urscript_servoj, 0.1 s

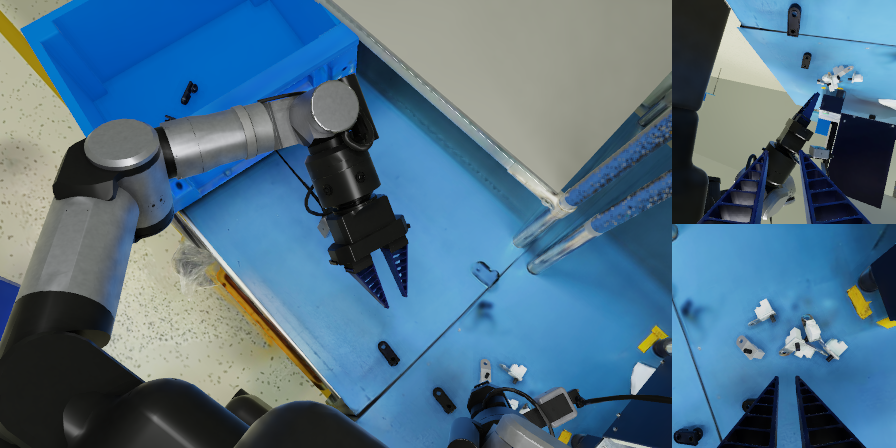R joints -57 -66 82 -138 -36 82 35, 263 -213 73, 33 -12 -94, -49 -87 -6, 19. L joints -59 45 -56 -67 134 83 -5, 306 21 189, -47 -76 -45, 88 -38 -28, 32. Camera 166 25 1012, 21 15 -97, 56 -83 0
servoj([-0.9914, -1.1573, 1.4284, -2.4124, -0.6245, 1.4313, 0.6037]) # right
rq_move(208) # right
servoj([-1.0253, 0.7844, -0.9758, -1.1609, 2.3469, 1.4531, -0.0950]) # left
rq_move(176) # left

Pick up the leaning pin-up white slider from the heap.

servoj([-0.9861, -1.1394, 1.4341, -2.4050, -0.5996, 1.4625, 0.5703]) # right
servoj([-1.0171, 0.7536, -0.9767, -1.1293, 2.3582, 1.4535, -0.0901]) # left
rq_move(178) # left
